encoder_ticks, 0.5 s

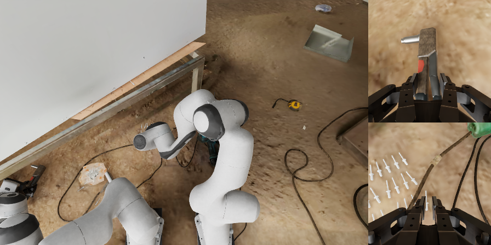R joints -13 35 49 -134 -95 129 94, 449 81 29, 47 -25 -84, -47 -88 -1, 12. L joints -53 -59 131 -110 4 155 68, 216 783 27, 62 2 -78, -29 -92 -25, 35. Camera -176 -9 1205, 53 -3 -85, -6 -100 0
1900,2448,2602,521,963,3518,3116,12,1448,1382,3534,793,2099,3807,2820,35

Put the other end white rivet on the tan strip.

1900,2467,2599,534,966,3518,3115,12,1445,1381,3536,790,2098,3815,2816,0
